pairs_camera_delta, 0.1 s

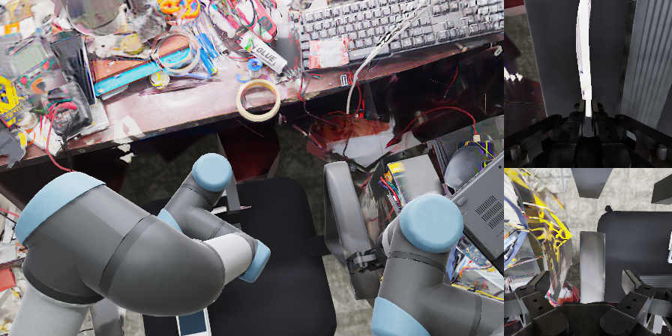R 230 163 1023, 0 33 94, -98 20 -7, 85. L -143 113 1398, -24 37 90, 20 92 -33, 6. Camera 1157, 0 -33 -94

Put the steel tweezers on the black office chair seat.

R: position x=+0 y=+0 z=+0 grip=+1 | L: position x=+0 y=+0 z=+3 rotation rx=+0.1 ry=+0.0 rz=-0.1 grip=-4
